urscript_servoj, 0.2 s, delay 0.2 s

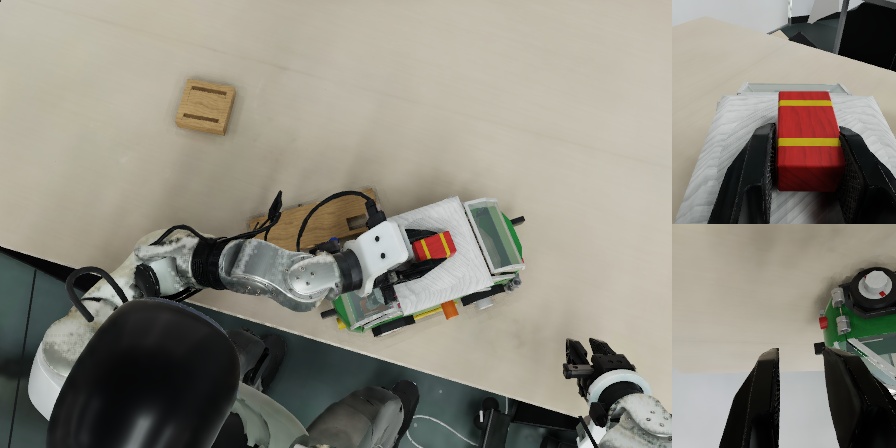R joints -2 -111 33 20 -89 -7 -50, 258 -372 123, 59 27 -76, -36 93 5, 24. L joints -62 11 -52 -11 -61 38 37, 293 -162 163, 62 -75 -24, -77 -64 0, 28. Camera 55 -128 928, 28 11 -95, 36 -93 0
servoj([-0.0334, -1.9455, 0.5706, 0.3468, -1.5578, -0.1167, -0.8740]) # right
rq_move(180) # right
servoj([-1.0748, 0.1869, -0.9008, -0.1899, -1.0728, 0.6582, 0.6505]) # left
rq_move(168) # left

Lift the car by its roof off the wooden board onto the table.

rq_move(181) # right
servoj([-1.0405, 0.2375, -0.8850, -0.2787, -1.1082, 0.6890, 0.6879]) # left
rq_move(255) # left
